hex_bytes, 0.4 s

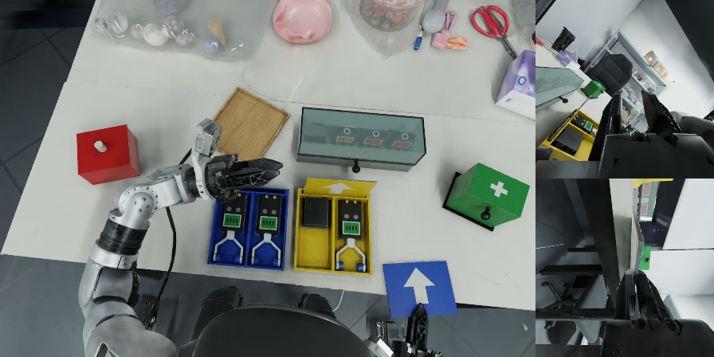R 279 689 -4, 26 0 97, 2 -100 0, 3. L 8 472 187, 96 -29 5, -18 -71 -69, 26. Camera 692, 0 94 35, 100 0 0

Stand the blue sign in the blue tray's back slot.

8949E789973588078BFFF7B3818AC78CA624724B43
